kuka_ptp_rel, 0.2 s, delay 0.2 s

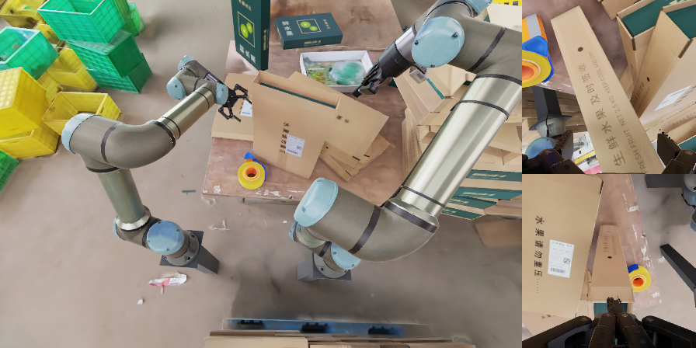R joints 61 -99 64 -52 -68 -99, 410 -290 847, 13 35 -93, -94 34 0, 1. L joints 75 -70 89 -100 -150 -233, 546 82 581, -30 -81 -50, 76 -52 39, 88. Camera -170 -31 1363, 47 3 -88, 7 -100 0

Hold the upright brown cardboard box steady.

R: PTP_REL {A1 0.02, A2 -0.82, A3 2.42, A4 -1.59, A5 0.00, A6 0.03}
R: GRIP(0.1)
L: PTP_REL {A1 -0.85, A2 -0.07, A3 1.46, A4 -2.79, A5 -0.43, A6 -3.22}
